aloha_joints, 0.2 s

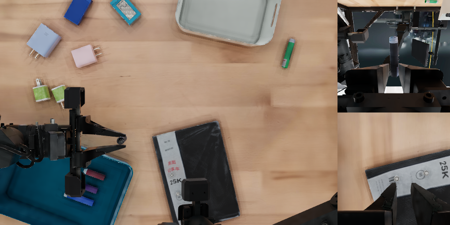R joints 34 129 107 -56 7 33, -243 -41 62, 0 24 -97, 100 -1 0, 16. L joints -18 90 17 72 -18 -1, -74 78 170, -1 -100 -3, 100 -1 0, 14. Camera 4 -3 858, -4 -1 -100, -1 -100 1
[-0.314, 1.577, 0.305, 1.256, -0.317, -0.013, 0.18, 0.598, 2.258, 1.860, -0.976, 0.126, 0.572, 0.20]

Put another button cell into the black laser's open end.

[-0.314, 1.577, 0.305, 1.256, -0.317, -0.013, 0.00, 0.608, 2.272, 1.864, -0.975, 0.130, 0.582, 0.20]
